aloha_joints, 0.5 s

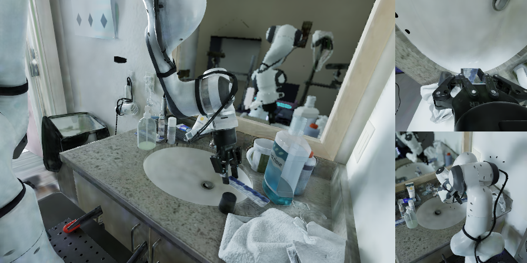R joints -32 14 15 -130 -41 136 116, 484 -222 33, -11 -37 -92, 97 -23 -3, 46. Camera -35 -369 403, 80 45 -39, 53 -84 11
[-0.559, 0.248, 0.257, -2.263, -0.710, 2.375, 2.019, 0.53]

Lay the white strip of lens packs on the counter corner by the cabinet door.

[-0.518, 0.020, 0.318, -2.472, -0.645, 2.454, 1.896, 0.08]
